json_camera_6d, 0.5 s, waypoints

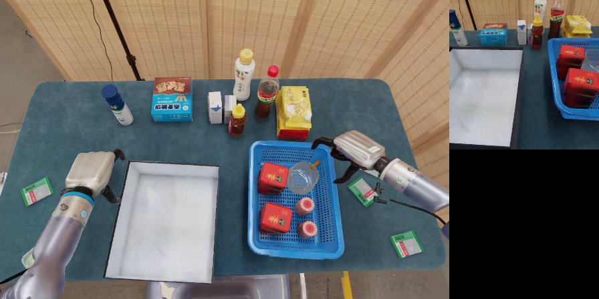R 272 39 698, -61 50 62, -49 -85 21, 95, tips -26 69 134, -35 150 134, -34 80 85, -48 80 71, -62 79 58. L -261 75 647, 19 33 92, -1 -94 34, 96, tips -5 68 139, 7 151 141, 19 78 94, 34 77 79, 51 79 68. Camera 831, 2 -42 -91
{"right": {"position": [0.272, 0.039, 0.698], "rotation": [-0.627, 0.173, -0.760, -0.488, -0.847, 0.210], "gripper": 0.095, "thumb": [-0.026, 0.069, 0.134], "index": [-0.035, 0.150, 0.134], "middle": [-0.034, 0.080, 0.085], "ring": [-0.048, 0.080, 0.071], "little": [-0.062, 0.079, 0.058]}, "left": {"position": [-0.261, 0.075, 0.647], "rotation": [-0.981, 0.080, 0.178, -0.015, -0.941, 0.338], "gripper": 0.096, "thumb": [-0.005, 0.068, 0.139], "index": [0.007, 0.151, 0.141], "middle": [0.019, 0.078, 0.094], "ring": [0.034, 0.077, 0.079], "little": [0.051, 0.079, 0.068]}}

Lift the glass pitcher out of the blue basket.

{"right": {"position": [0.257, 0.050, 0.760], "rotation": [-0.601, 0.119, -0.791, -0.590, -0.734, 0.338], "gripper": 0.092, "thumb": [-0.026, 0.069, 0.134], "index": [-0.035, 0.150, 0.134], "middle": [-0.034, 0.080, 0.085], "ring": [-0.048, 0.080, 0.071], "little": [-0.062, 0.079, 0.058]}, "left": {"position": [-0.200, 0.064, 0.648], "rotation": [-0.986, 0.045, 0.160, 0.027, -0.905, 0.424], "gripper": 0.092, "thumb": [-0.005, 0.068, 0.139], "index": [0.007, 0.151, 0.141], "middle": [0.019, 0.078, 0.094], "ring": [0.034, 0.077, 0.079], "little": [0.051, 0.079, 0.068]}}
